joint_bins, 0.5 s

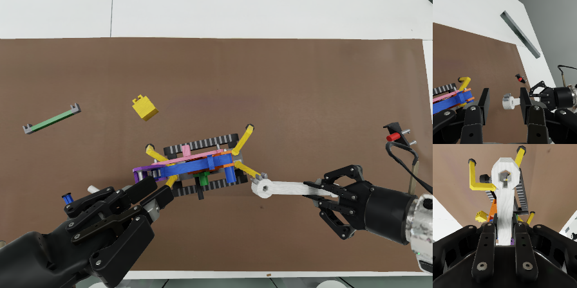R joints 0 -33 11 -142 45 122 84, 420 -194 287, 20 55 -81, -98 10 -17, 21. L joints -21 -38 -15 -135 -57 149 5, 436 76 465, 53 -70 -48, -27 -68 68, 39. Camera 462 0 748, 11 0 -99, 0 -100 0

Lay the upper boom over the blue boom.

133 127 145 135 150 145 168 0 128 128 128 128 128 128 128 114
